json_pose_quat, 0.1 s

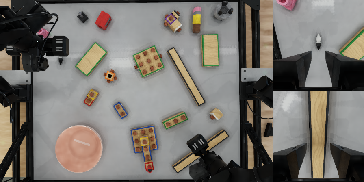R -244 -257 24, 0 0 -100, -81 -58 0, 44. L 148 305 98, 1 0 -100, -3 -100 0, 23. Camera -5 -6 716, 1 1 -100, -1 -100 -1
{"right": {"position": [-0.244, -0.257, 0.024], "rotation": [0.001, 0.889, -0.458, 0.003], "gripper": 0.044}, "left": {"position": [0.148, 0.305, 0.098], "rotation": [0.001, 1.000, -0.015, 0.006], "gripper": 0.023}}

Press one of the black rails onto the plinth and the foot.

{"right": {"position": [-0.243, -0.257, 0.020], "rotation": [0.002, 0.890, -0.457, 0.003], "gripper": 0.046}, "left": {"gripper": 0.024}}
